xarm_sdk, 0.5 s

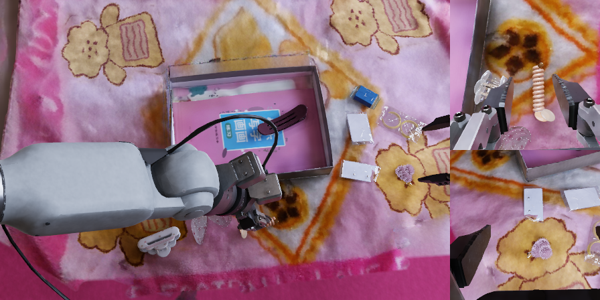R 472 -250 132, 11 61 -79, 99 -17 0, 99. L 382 29 72, 13 -40 -91, -95 -31 0, 37. Camera 94 94 1064, 38 1 -93, 2 -100 0
right.set_servo_cartesian([471.7, -250.4, 131.6, -180.0, -38.1, 80.1])
right.set_gripper_position(839)
left.set_servo_cartesian([381.5, 29.2, 72.1, 179.8, -24.8, -71.9])
left.set_gripper_position(315)

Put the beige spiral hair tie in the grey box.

right.set_servo_cartesian([471.7, -250.5, 131.5, -179.9, -38.1, 80.0])
right.set_gripper_position(847)
left.set_servo_cartesian([371.3, 35.5, 64.5, 180.0, -24.8, -72.0])
left.set_gripper_position(309)
